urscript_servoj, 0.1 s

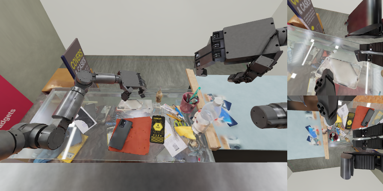R joints -39 82 -98 125 77 -97 151, 385 -253 361, 20 -16 -97, -63 -78 0, 61, tips -59 -57 142, -75 -126 141, -52 -147 140, -6 -90 64. L joints -127 -97 -86 57 -56 -63 -87, 548 77 65, -3 35 -94, 74 -63 -26, 96, tips -61 61 142, -80 167 130, -59 195 128, -11 105 32. Torso joints 274. Base. Head 0 50. Camera 58 -1 632, 64 0 -77, 0 -100 0
servoj([-0.6769, 1.4326, -1.7161, 2.1796, 1.3485, -1.6896, 2.6268]) # right
rq_move(129) # right
set_thumb([-0.059, -0.057, 0.142]) # right
set_index([-0.075, -0.126, 0.141]) # right
set_middle([-0.052, -0.147, 0.140]) # right
set_ring([-0.006, -0.090, 0.064]) # right
servoj([-2.2129, -1.6875, -1.4960, 0.9887, -0.9719, -1.1034, -1.5230]) # left
rq_move(65) # left
set_thumb([-0.061, 0.061, 0.142]) # left
set_index([-0.080, 0.167, 0.130]) # left
set_middle([-0.059, 0.195, 0.128]) # left
set_ring([-0.011, 0.105, 0.032]) # left
set_torso([0.274])
set_base([0.000, 0.000, 0.0000])
set_head([0.0005, 0.8703])

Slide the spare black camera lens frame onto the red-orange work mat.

rq_move(126) # right
servoj([-2.2337, -1.7256, -1.5423, 0.8842, -0.9395, -1.0442, -1.4557]) # left
rq_move(62) # left
set_thumb([-0.060, 0.061, 0.142]) # left
set_index([-0.080, 0.166, 0.130]) # left
set_middle([-0.060, 0.196, 0.128]) # left
set_base([0.000, 0.000, -0.0009])
